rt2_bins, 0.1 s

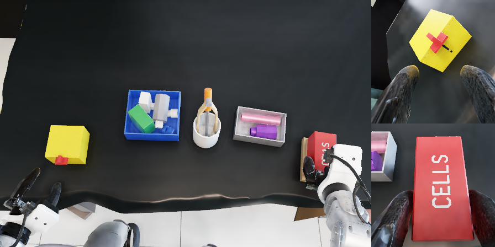R 343 -294 63, 74 4 -67, 6 -100 -1, 46. L 170 257 54, 94 2 -34, -24 -66 -71, 41. Camera 91 -61 740, 37 9 -92, 24 -97 0

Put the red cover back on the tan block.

0 129 129 128 128 127 129 128 128 128 128 128 128 128 106
